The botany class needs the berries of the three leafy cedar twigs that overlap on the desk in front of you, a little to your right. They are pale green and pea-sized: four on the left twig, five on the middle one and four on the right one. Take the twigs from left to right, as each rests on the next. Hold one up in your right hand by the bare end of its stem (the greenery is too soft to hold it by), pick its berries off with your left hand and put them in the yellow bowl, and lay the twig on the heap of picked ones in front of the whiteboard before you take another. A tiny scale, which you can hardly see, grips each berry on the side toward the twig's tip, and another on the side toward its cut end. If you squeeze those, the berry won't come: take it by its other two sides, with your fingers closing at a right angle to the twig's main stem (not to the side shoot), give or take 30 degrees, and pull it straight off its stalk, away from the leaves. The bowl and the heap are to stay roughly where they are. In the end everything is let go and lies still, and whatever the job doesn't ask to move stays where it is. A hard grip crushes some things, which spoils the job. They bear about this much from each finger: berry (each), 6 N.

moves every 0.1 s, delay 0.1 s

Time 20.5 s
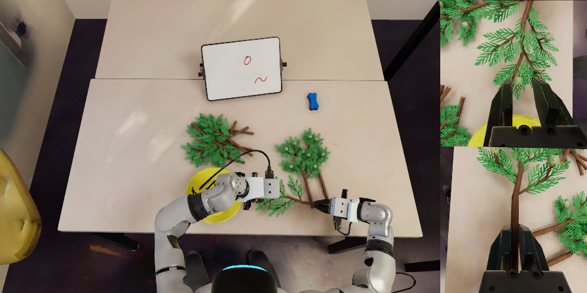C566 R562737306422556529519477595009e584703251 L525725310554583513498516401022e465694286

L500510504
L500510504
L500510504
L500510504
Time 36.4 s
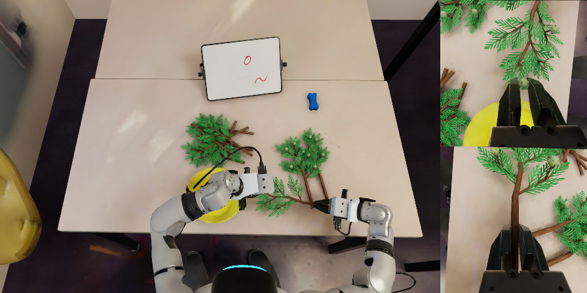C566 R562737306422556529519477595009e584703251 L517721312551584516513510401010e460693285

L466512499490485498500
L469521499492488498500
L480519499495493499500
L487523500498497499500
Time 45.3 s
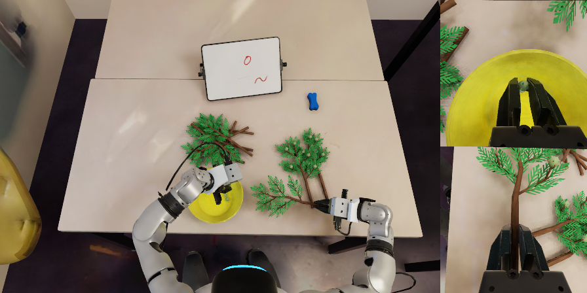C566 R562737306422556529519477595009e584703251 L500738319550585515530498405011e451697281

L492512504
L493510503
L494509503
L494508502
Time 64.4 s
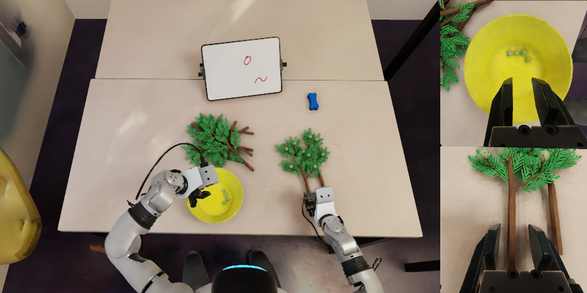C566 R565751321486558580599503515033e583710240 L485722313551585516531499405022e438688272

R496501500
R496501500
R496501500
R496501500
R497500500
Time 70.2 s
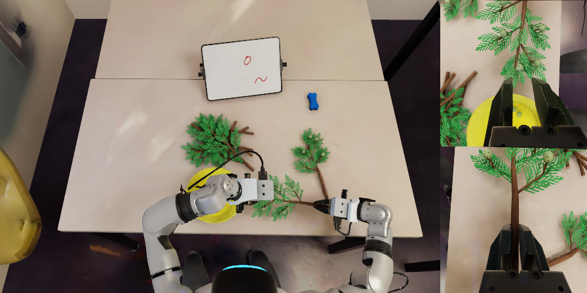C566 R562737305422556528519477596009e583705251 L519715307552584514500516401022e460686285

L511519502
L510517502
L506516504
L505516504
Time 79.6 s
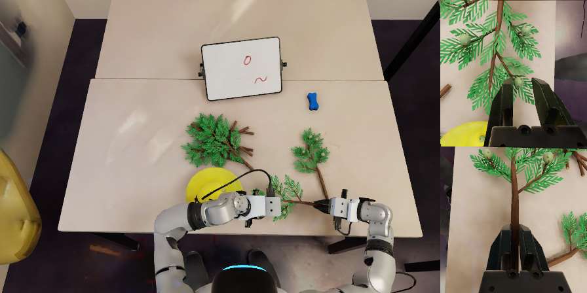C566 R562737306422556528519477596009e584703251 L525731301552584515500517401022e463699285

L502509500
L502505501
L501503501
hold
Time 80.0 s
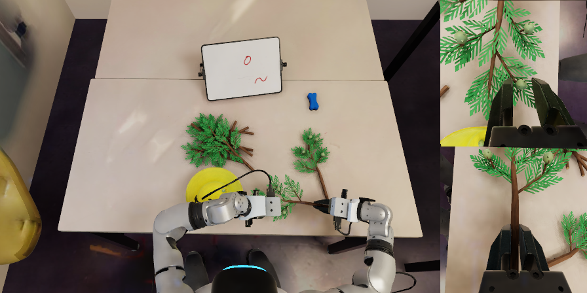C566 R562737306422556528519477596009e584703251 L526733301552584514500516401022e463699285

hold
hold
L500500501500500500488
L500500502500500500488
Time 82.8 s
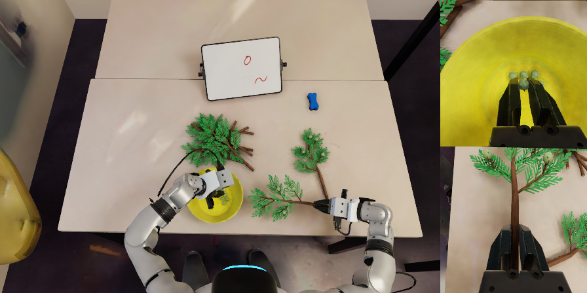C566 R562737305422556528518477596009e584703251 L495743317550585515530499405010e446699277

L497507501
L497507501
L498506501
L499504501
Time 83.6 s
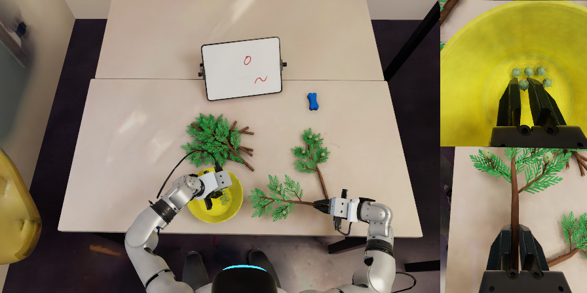C566 R562737305422556528518477596009e584703251 L494746318550585516530500405010e446700277

L500499500500499500512
L500499500500499500512
L500499499500500500508
hold
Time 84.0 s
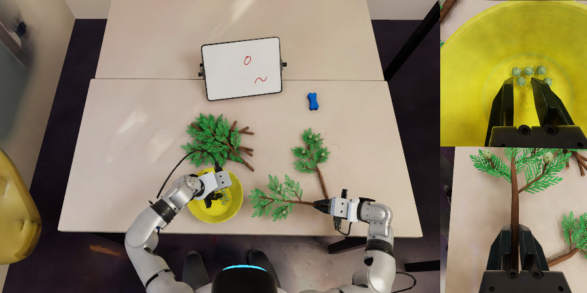C566 R562737305422556528518477596009e584703251 L494746318550585516531500405022e446700277

hold
hold
hold
L504488499502504500500
L507477499504509501500
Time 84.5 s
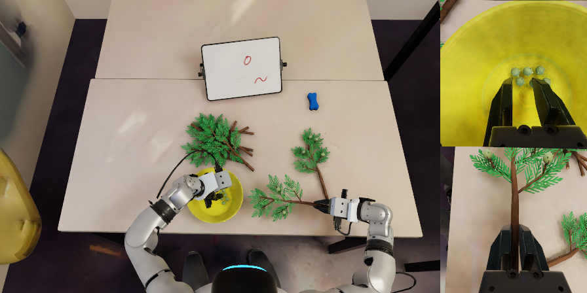C566 R562737305422556528518477596009e584703251 L494745318550585516530500404022e446699277

L512464498507514502500
L513459497509517503500
L522460492510517504500
L530462488509517503500
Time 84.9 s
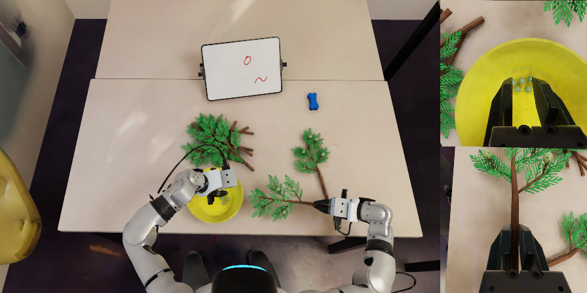C566 R562737305422556528518477596009e584703251 L500730317553584515511511401022e447693279

L536477485506511503500
L536490484503505502500
L535497484
L535498485
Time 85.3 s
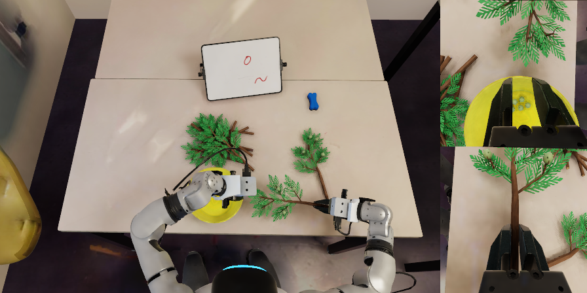C566 R562737305422556528518477596009e584703251 L513725310553584513500515401022e454690283

L535499485
L534500486
L534500487
L535500487
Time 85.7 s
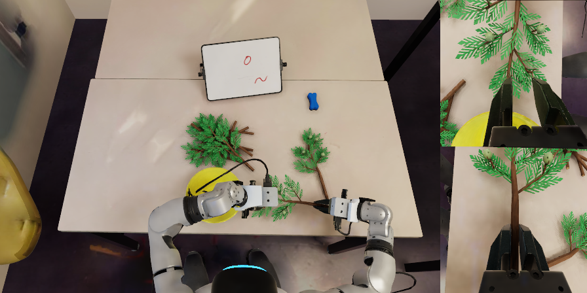C566 R562737305422556528518477596009e584703251 L527725303553584513498516401022e464692286

L532500489
L519500495
L514505499
L513510501
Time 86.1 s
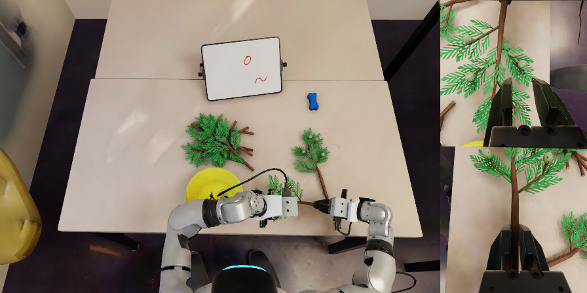C566 R562737305422556528518477596009e584703251 L535726299552584513500516401022e474695286

L515512499
L511513502
L507509502
L503509504e501498500
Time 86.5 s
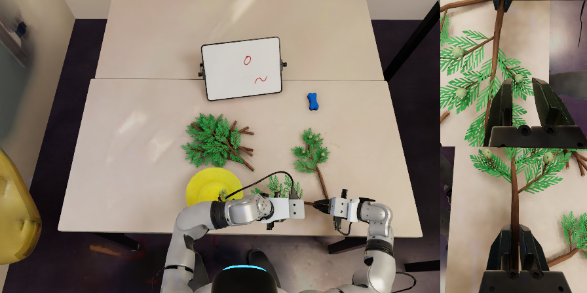C566 R562737305422556528518477596009e584703251 L540729298553584513500516401022e477696285

L501509504e499498501
L502511501
L503509502
L502510502
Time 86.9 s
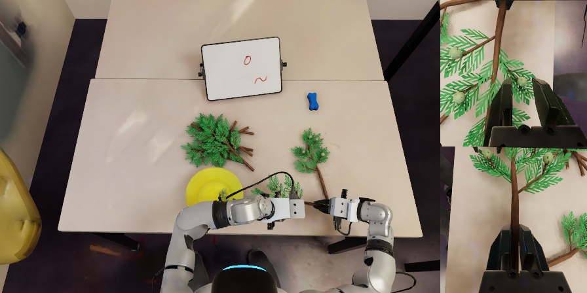C566 R562737305422556528519477596009e584703251 L541732299553584514500516401022e477697285

L501510502
L501507502
L501504502
L500503501
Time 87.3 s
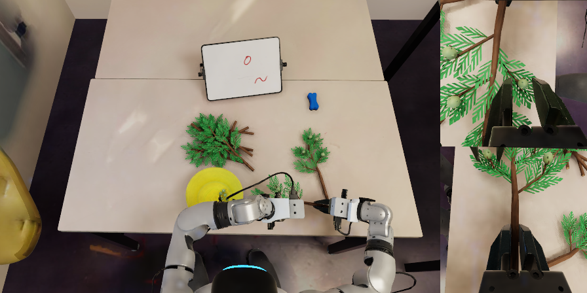C566 R562737305422556528519477596009e584703251 L541734299553584514501516401022e477697285

L500502501
hold
hold
hold
hold
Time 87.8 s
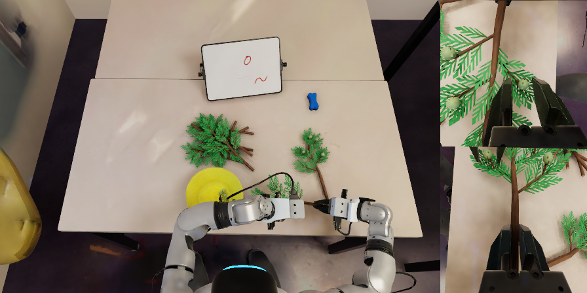C566 R562737305422556528519477596009e584703251 L541734299552584514500516401022e477698285

hold
hold
hold
L501501499500501500487
L501503499500501500487
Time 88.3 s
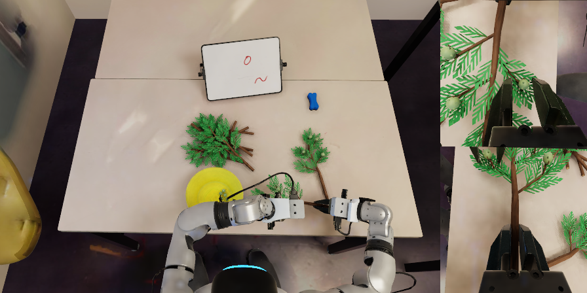C566 R562737305422556528519477596009e584703251 L541734299552584514500517401017e477698285

L500502500500501500493
hold
L497489497
L494477496499498500500
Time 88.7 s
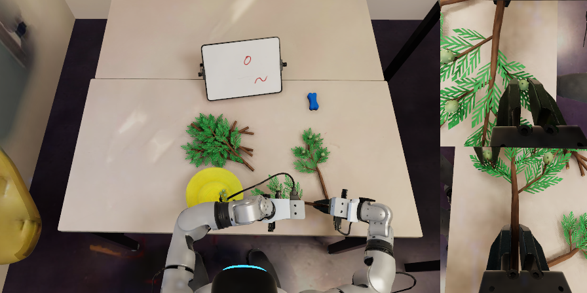C566 R562737305422556528519477596009e584703251 L541734299552584514499517401011e477697285

L483477501497496499500
L472484509496494499500
L468491513496494499500
L468495511495495499500
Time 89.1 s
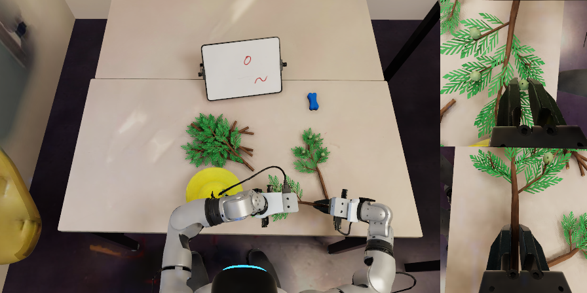C566 R562737305422556528519477596009e584703251 L532728303551585516507515401011e471694286

L468497512495495498500
L468497513495494498500
L467498514496494498500
L466498515496493498500
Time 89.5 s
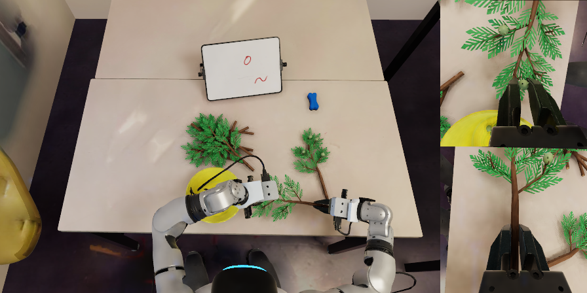C566 R562737305422556528519477596009e584703251 L520727309551585515516508402011e461693285

L465499517496493498500
L466500517496493498500
L465503519496493499500
L467504517496494499500
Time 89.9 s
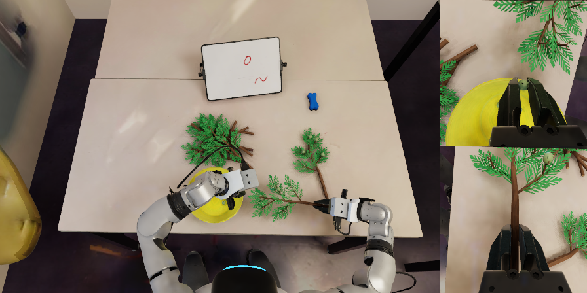C566 R562737305422556528519477596009e584703251 L508727315551585516524503403011e453692283

L470513515497495499500
L472521512498495499500
L479519509499497500500
L484518507
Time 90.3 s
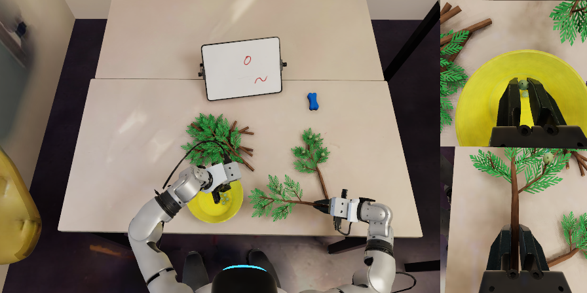C566 R562737305422556528519477596009e584703251 L498734320550585515530499405011e449693281

L488518505
L489519504
L491514504
L493511503
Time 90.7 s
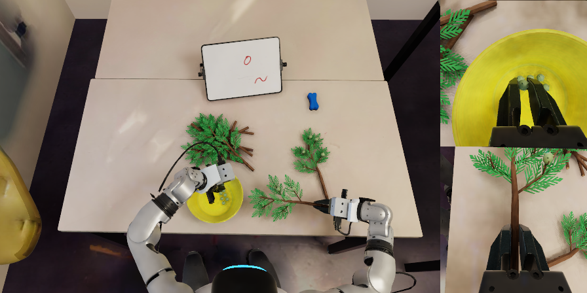C566 R562737305422556528519477596009e584703251 L495740321550585515530500405011e448696279

L495510502
L496508501
L496507502
L496507502
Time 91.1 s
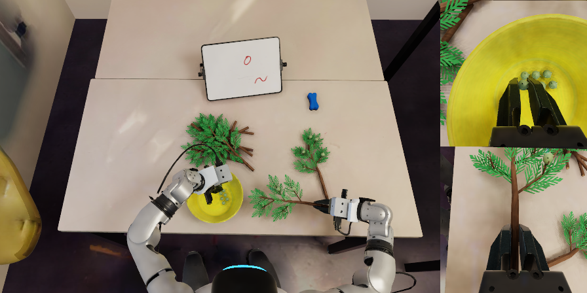C566 R562737305422556528519477596009e584703251 L494743321550585516530500405011e448698279

L495507502
L496506501
L498503500
hold
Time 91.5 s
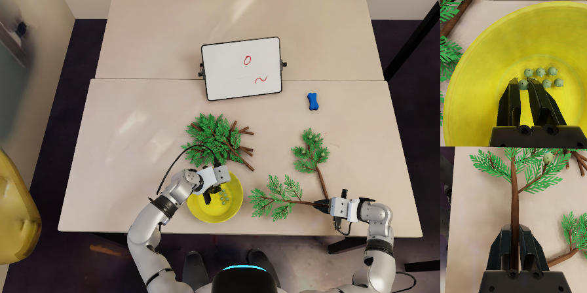C566 R562737305422556528519477596009e584703251 L493746321550585516530500405011e448699279

hold
hold
L499500500499499499512
L500500500499499499512
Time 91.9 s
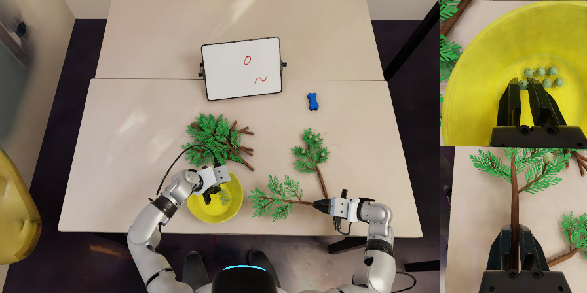C566 R562737305422556528519477596009e584703251 L493746321550585516530500405015e448699279

L500500501500499500507
hold
hold
hold
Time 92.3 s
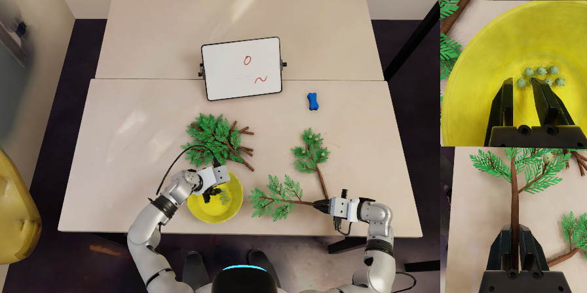C566 R562737305422556528519477596009e584703251 L493746321550585516531500405021e448698279

L504485499502505500500
L508471498505510501500
L513455497508516502500
L515449496510519503500
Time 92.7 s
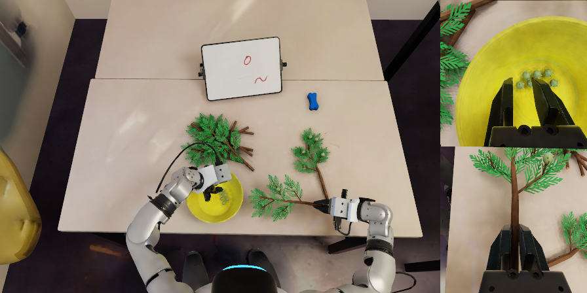C566 R562737305422556528519477596009e584703251 L496737321552584515522504402021e448694280

L524451494510518503500
L534456493509516503500
L539474492505510502500
L538489493502504502500
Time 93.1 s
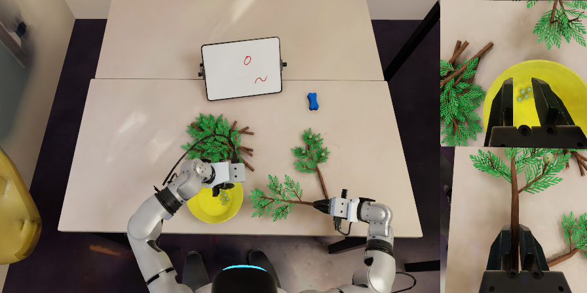C566 R562737305422556528519477596009e584703251 L507721319554583513501515401021e453687283

L537498494
L525496498
L524497499
L529498499
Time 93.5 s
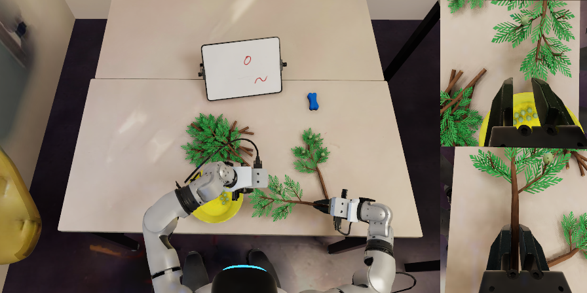C566 R562737305422556528519477596009e584703251 L518721316552584513500515401021e462686286

L538498496
L523497501
L519502503
L519505503
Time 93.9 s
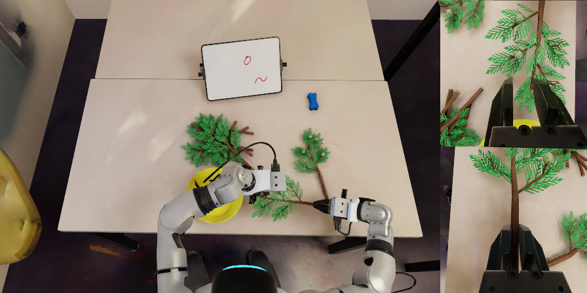C566 R562737305422556528519477596009e584703251 L528721314553584512499515401021e469686287

L521506502
L516505504
L510503505503499501500
L505504507503500501500
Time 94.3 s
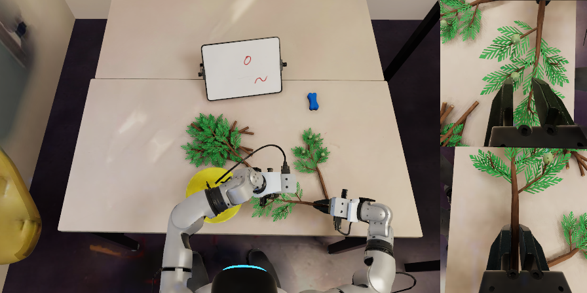C566 R562737305422556528519477596009e584703251 L536724312553584511500514401021e476688287

L501506507503500501500
L500507506
L501509505
L501509505
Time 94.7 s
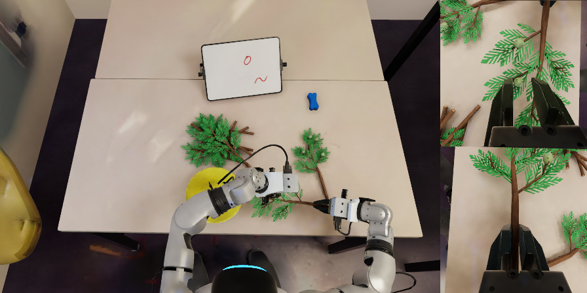C566 R562737305422556528519477596009e584703251 L537726314553584512499515401021e477689286

L500509505
L499507505
L499505504
L499503503
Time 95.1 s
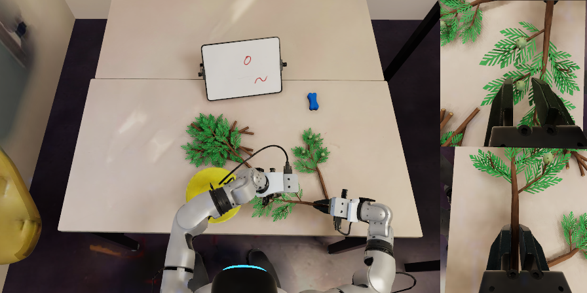C566 R562737305422556528519477596009e584703251 L538728314553584512500515401021e478690286

L499502502
L499502502
L499502502
L498502502
L499501502
hold
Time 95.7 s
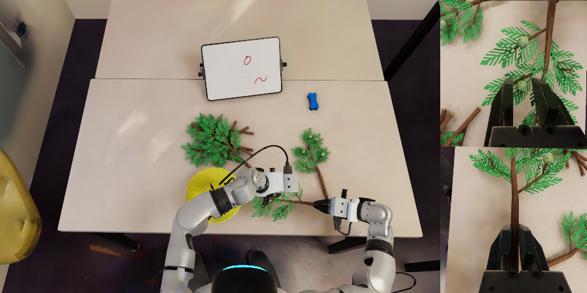C566 R562737305422556528519477596009e584703251 L538728315553584513500516401021e478690286

hold
hold
hold
L499501501500500500488
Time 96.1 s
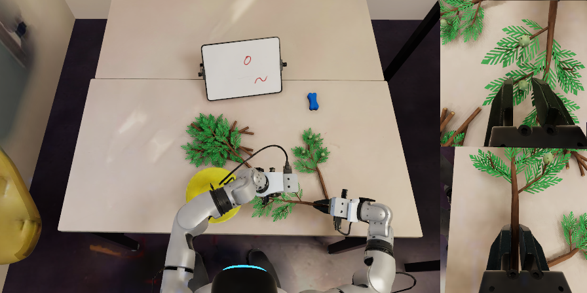C566 R562737305422556528519477596009e584703251 L537728315552584514500516401021e478690286

L498502502500500500488
L498502501500500500494
L498502501
L497490497
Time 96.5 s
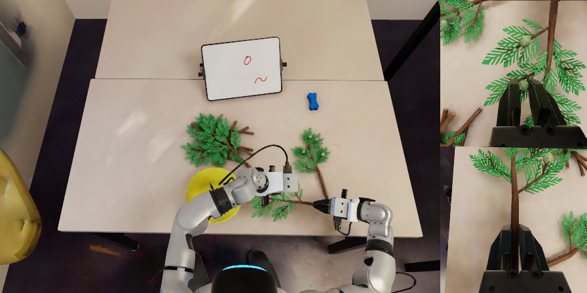C566 R562737305422556528519477596009e584703251 L537728315553584514499517401011e477689286

L496478494
L483477491497496499500
L472482489495493498500
L469489489495493498500
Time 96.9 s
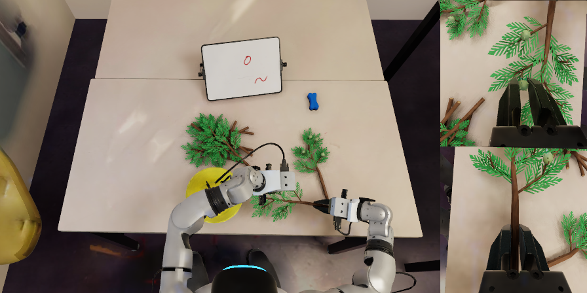C566 R562737305422556528519477596009e584703251 L531723315551584516505515401011e472687286

L469493487494493498500
L467495488494493498500
L464496489494492498500
L464497489494492498500
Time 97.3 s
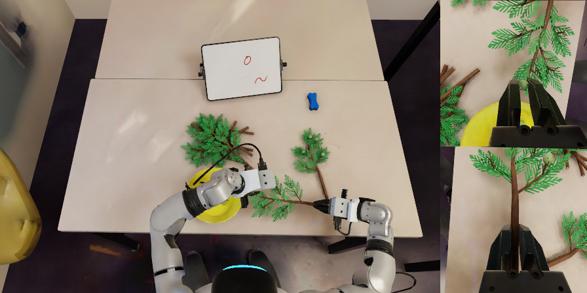C566 R562737305422556528519477596009e584703251 L517721313550585516516509402011e460689285

L464499490494492497500
L466499491495493497500
L469507492496494498500
L472516493496495498500
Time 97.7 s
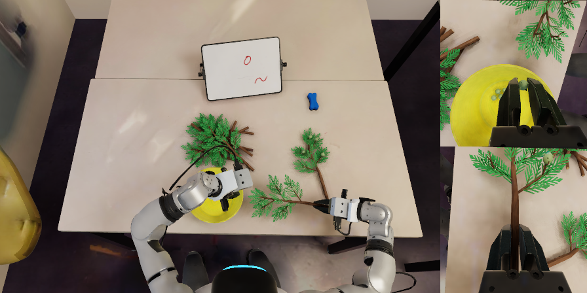C566 R562737305422556528519477596009e584703251 L503722311549585517528503404011e450691281

L480516495497497498500
L487520498
L491525500
L493522501
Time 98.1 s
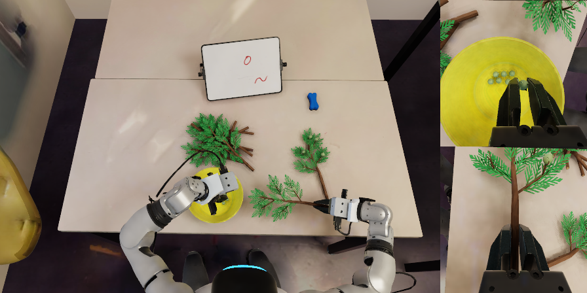C566 R562737305422556528519477596009e584703251 L496731310550585515531499405011e444694277

L495519501
L494519501
L493520501
L494516502
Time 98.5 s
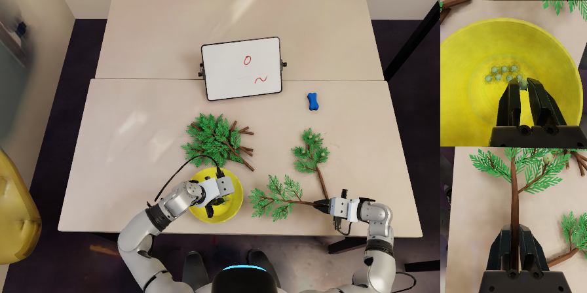C566 R562737305422556528519477596009e584703251 L495738310550585515530499405011e442698275

L496513502
L496511501
L497509501
L498509500
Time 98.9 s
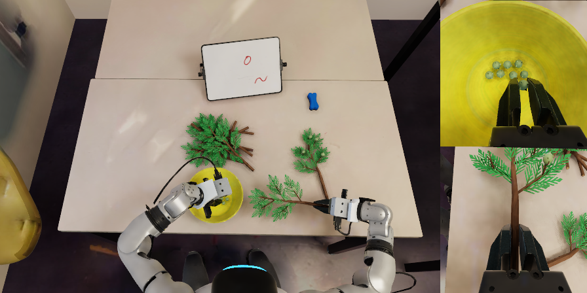C566 R562737306422556528519477596009e584703251 L494742311550585516530500405011e441700274

L497509500
L498509499
L498507500
L499504500
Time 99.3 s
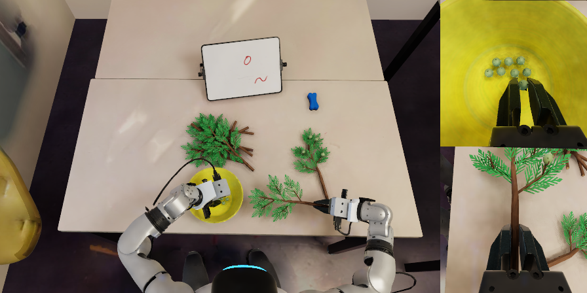C566 R562737306422556528519477596009e584703251 L493745311550585516530500405011e441701273

hold
hold
hold
hold
hold
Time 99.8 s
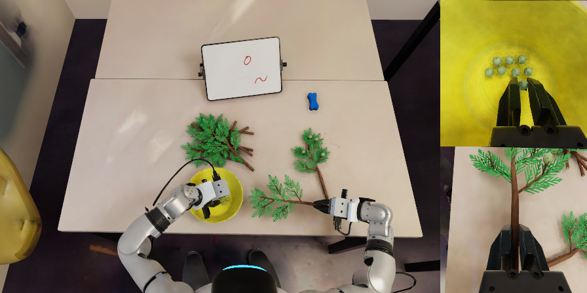C566 R562737306422556528519477596009e584703251 L492746311550585516530500405011e441701273

hold
hold
L500499500500500500512
L500499500500500500512
L500499500500500500507
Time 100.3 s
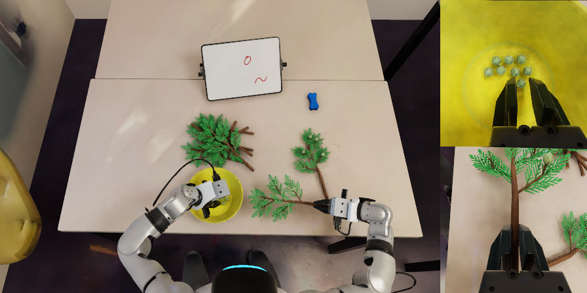C566 R562737306422556528519477596009e584703251 L492746311550585516530500405021e441702273

hold
hold
hold
L504485499502504501500
L508471499505509501500
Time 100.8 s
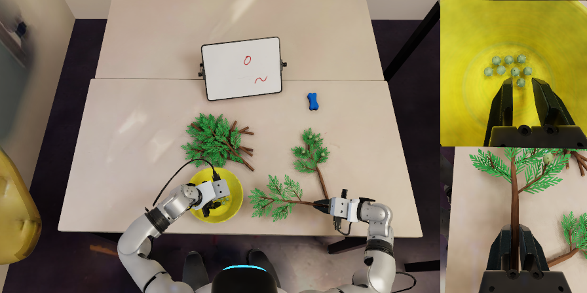C566 R562737306422556528519477596009e584703251 L493745311550585516529500404022e441700274

L513455497508515502500
L515449496509518502500
L525450496509518502500
L532457498508516503500
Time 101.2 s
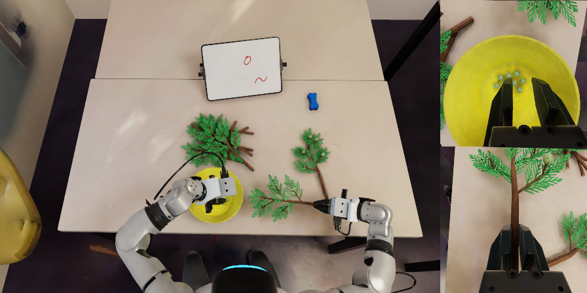C566 R562737306422556528519477596009e584703251 L499726311553584515509512401022e444692277

L538475500504509502500
L537490504501503502500
L535499507
L520499508
